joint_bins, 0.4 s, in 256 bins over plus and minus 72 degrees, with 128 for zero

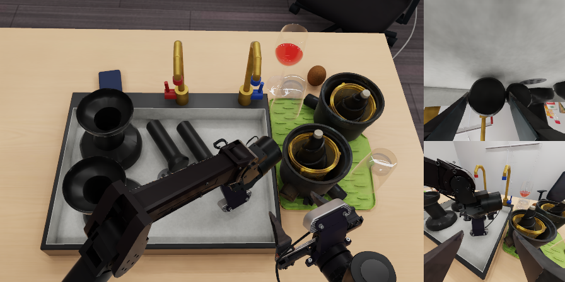R joints 38 25 14 2 13 1, 238 -167 186, 88 43 -21, 44 -90 0, 87. L joints -51 140 119 -60 -40 102, 405 -13 42, 54 32 -78, -51 86 1, 69. Camera -5 8 853, 50 -3 -87, -1 -100 3

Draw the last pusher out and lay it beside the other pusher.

128 128 128 128 128 128 254 125 122 141 107 127 125 255
